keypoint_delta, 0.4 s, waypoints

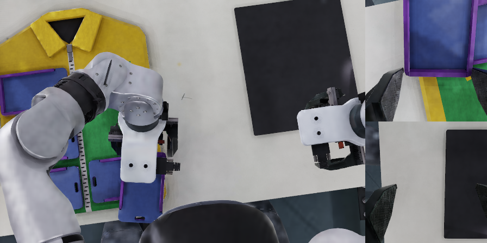R 202 916 118, -42 91 -6, -14 0 99, 81. L -59 934 92, -1 93 -36, -100 1 5, 66. Camera 987, 0 99 15, 100 0 0

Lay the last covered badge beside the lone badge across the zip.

R501500500500500496500500504 L526496517477501578401501479
